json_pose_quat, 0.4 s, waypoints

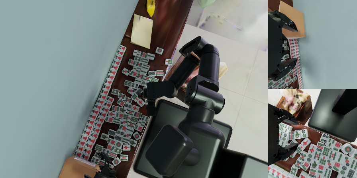R 206 -228 47, 0 0 -100, 93 37 0, 58. L 375 224 268, 81 -12 -57, -14 -99 1, 82. Camera 231 -30 1489, 5 -14 -99, -93 -36 0
{"right": {"position": [0.206, -0.228, 0.047], "rotation": [0.000, 0.561, 0.828, 0.000], "gripper": 0.058}, "left": {"position": [0.375, 0.224, 0.268], "rotation": [0.036, 0.884, -0.063, 0.462], "gripper": 0.082}}

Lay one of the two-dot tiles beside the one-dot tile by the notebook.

{"right": {"position": [0.205, -0.223, 0.044], "rotation": [0.000, 0.560, 0.829, 0.000]}}
